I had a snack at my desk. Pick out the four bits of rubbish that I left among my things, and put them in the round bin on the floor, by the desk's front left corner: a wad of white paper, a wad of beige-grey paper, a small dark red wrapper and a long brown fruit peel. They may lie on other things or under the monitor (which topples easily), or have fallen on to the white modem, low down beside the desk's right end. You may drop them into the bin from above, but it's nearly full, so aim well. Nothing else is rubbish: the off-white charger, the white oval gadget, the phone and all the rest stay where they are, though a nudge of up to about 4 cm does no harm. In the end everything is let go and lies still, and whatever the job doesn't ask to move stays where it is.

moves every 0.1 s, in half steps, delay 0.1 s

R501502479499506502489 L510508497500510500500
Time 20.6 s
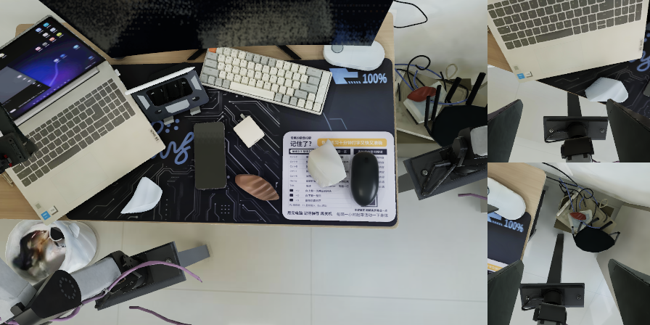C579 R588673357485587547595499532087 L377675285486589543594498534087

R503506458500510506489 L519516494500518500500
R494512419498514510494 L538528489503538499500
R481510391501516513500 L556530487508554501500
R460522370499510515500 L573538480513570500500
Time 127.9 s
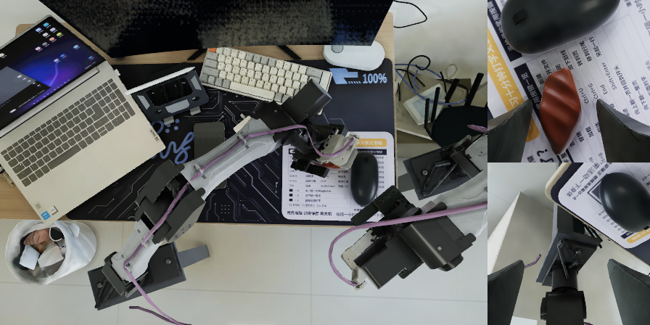C579 R557717254500600503437498578086 L525743287564566462454494411065

L494512500500498504492
L494512500500498506492
L492512497498498506492
L492512497498498506492
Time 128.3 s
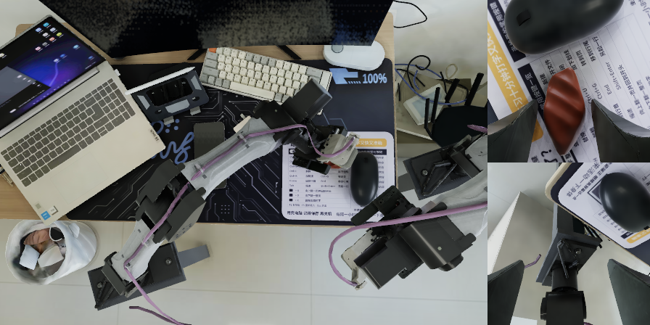C579 R557717254500600503437498578086 L526743288565566462453495412054

L491512497497498508492
L491510495497498508492
L493510495497498508492
L493510495498498506492
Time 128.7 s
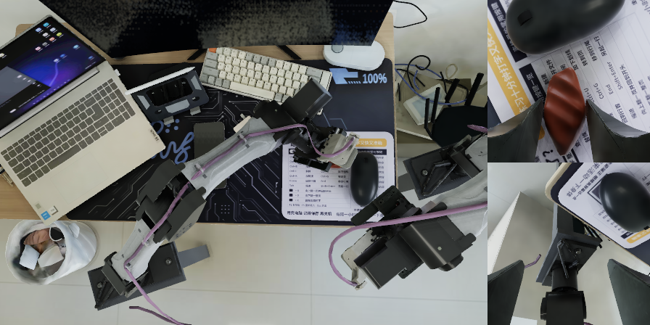C579 R557717254500600503437498578086 L526744288565566463453496412043

L493510495497496508492
L491510495497496508492
L490510492497496508492
L490510492497496508492
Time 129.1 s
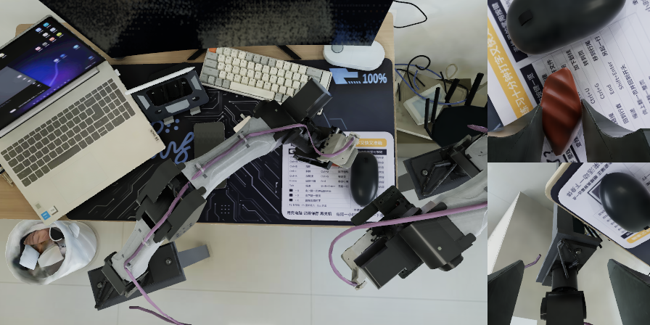C579 R557717254500600503437498578086 L526744288565566463453496412034

L490510492497496508495
L490510492497496508495
L490510492497496508506
L490510492497496509500
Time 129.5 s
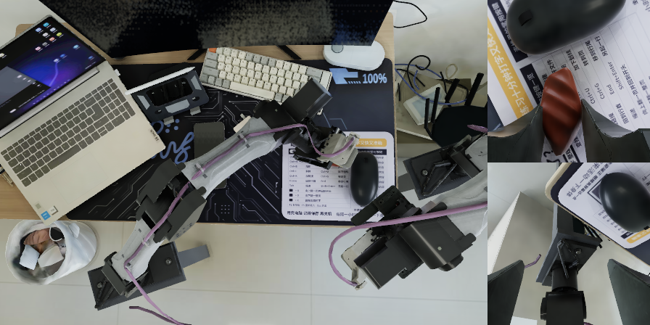C579 R557717254500600503437498578086 L526744288565566463453496412034

L490510492497496508500
L489510494497496508500
L489510494497496508500
L490510492497498508500
L490510492497498508500
L490510492497498508500
L491510495497498508500
L491510495497498508500
L491510495497498508500
L491510495497498508500
L491508495497498508500
L491510495497498508500
L491510495497498508500
L491510495497498508500
L491510495497498508500
L491510495497498508500
L491486495498498506500
L491464497498498506500
L494432498
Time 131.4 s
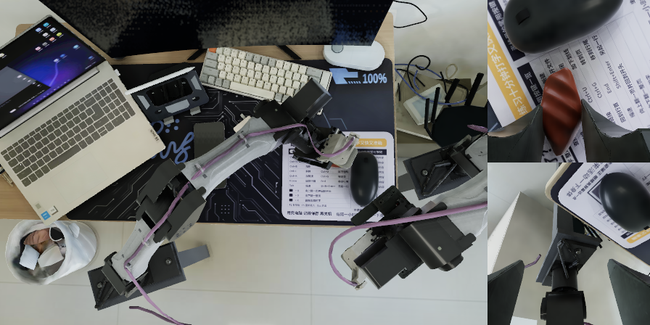C579 R557717254500600503437498578086 L525744287563567461453494412033

L502402505
L489384513505490498500
L469376516503484499500
L418370515497468508500
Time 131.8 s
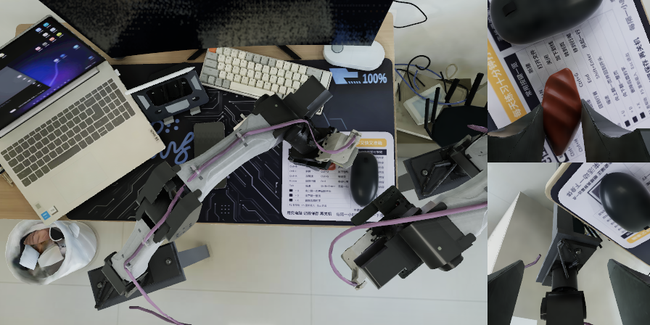C579 R557717254500600503437498578086 L520739285557571459456483412032

L385356522498458510506
L357358518499448515500
L347376512498446516506
L341396503498442518500
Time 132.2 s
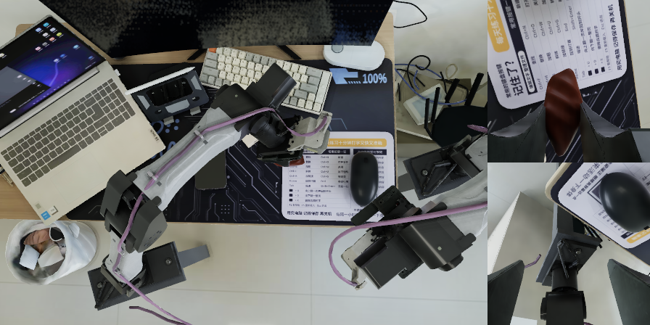C579 R557717254500600503437498578086 L500725287556576466479473406029

L340408501502440518500
L338410500507438515500
L336408499512436513500
L334414499519432511500
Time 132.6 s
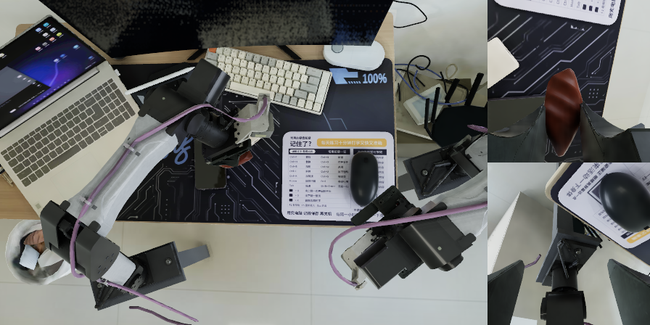C579 R557717254500600503437498578086 L472715287553582481514469406028

L332420498524430511500
L331432489523428513500
L333440485525426513500
L339452475524426515500
